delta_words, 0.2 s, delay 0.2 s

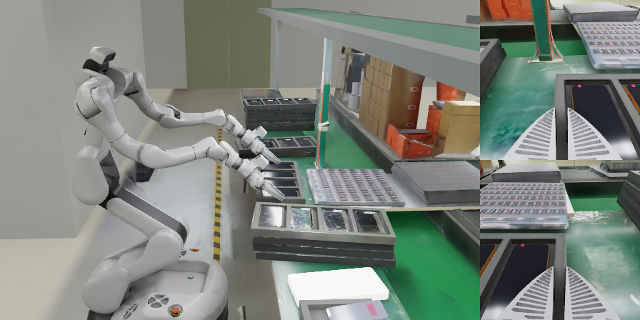R 184 831 1797, 78 62 -4, -4 -1 -100, 16. L 204 833 2265, 78 62 -4, -4 0 -100, 16. Base. Camera 878, 0 34 94, 100 0 0

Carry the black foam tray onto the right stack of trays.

R up 54 near 20 tipaway 0 close 11 L left 1 up 54 near 20 close 10 B500500500
